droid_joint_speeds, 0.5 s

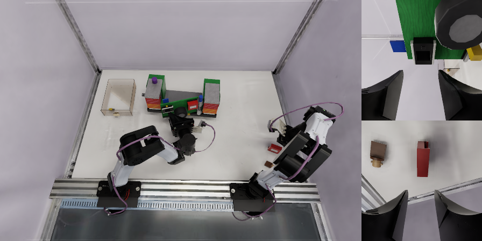R joints -42 89 67 -73 -13 -112, 196 -471 100, 9 23 -97, 94 -35 0, 42. L joints -65 118 47 73 -80 92, 309 66 143, 96 26 1, 1 0 -100, 55. Camera -173 12 956, 50 1 -87, 2 -100 -1

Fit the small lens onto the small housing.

[0.01, 0.00, -0.12, 0.14, -0.01, 0.03, 0.53, 0.00, 0.00, 0.00, 0.00, 0.00, 0.00, 0.38]
